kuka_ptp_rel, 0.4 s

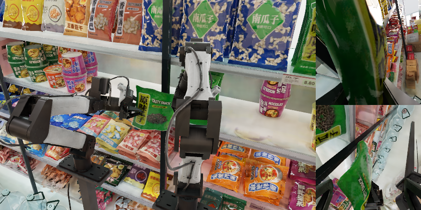R joints 20 62 80 -79 -12 100, 201 -98 202, 36 36 -86, -89 -15 -44, 98. L joints 2 42 18 3 60 43, 224 71 124, 49 -85 -18, -82 -39 -42, 36. Camera -536 -372 605, 79 39 -47, 44 -90 0

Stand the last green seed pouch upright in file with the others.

R: PTP_REL {A1 -11.36, A2 -0.40, A3 3.14, A4 -0.80, A5 0.33, A6 -0.26}
L: PTP_REL {A1 13.75, A2 1.29, A3 -2.79, A4 8.37, A5 9.94, A6 -14.11}
L: GRIP(0.0)
